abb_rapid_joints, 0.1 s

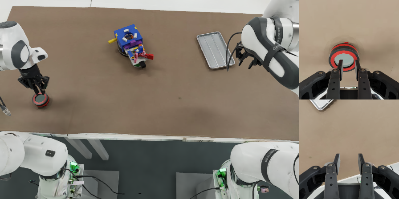R joints 1 -32 1 -139 1 108 25, 383 -384 248, 0 0 -100, -37 -93 0, 38. L joints -13 -19 26 -151 12 118 9, 314 514 73, -27 -2 -96, -3 -100 3, 27. Camera -181 9 1031, 44 0 -90, 3 -100 2
T_ROB_R: MoveAbsJ [1.1,-31.9,0.7,-139.3,0.6,107.8,24.7], vmax, fine, tool0;
T_ROB_R: g_MoveTo 38.0;
T_ROB_L: MoveAbsJ [-13.4,-18.9,26.4,-151.1,11.9,118.0,8.8], vmax, fine, tool0;
T_ROB_L: g_MoveTo 26.9;

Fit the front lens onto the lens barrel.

T_ROB_R: g_MoveTo 38.4;
T_ROB_L: MoveAbsJ [-11.8,-19.8,26.6,-151.8,12.7,119.0,5.8], vmax, fine, tool0;
T_ROB_L: g_MoveTo 26.3;
